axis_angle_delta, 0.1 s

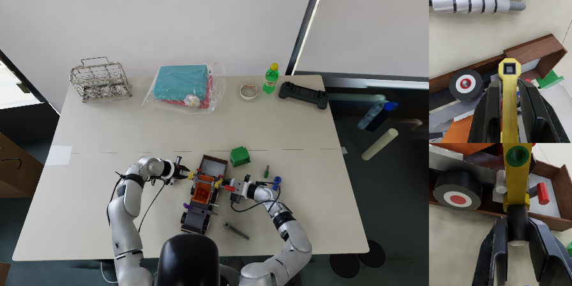R 343 -97 39, 44 76 -48, 89 -29 35, 18. L 378 49 65, 14 -62 -77, 87 -29 39, 17. Camera -5 -37 995, 48 -2 -88, -3 -100 1

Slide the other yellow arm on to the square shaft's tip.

right gripper: 0.0
left position: 0.5 0.2 -0.7; rotation: 0.88 -0.25 0.40 2.2; gripper: 1.6
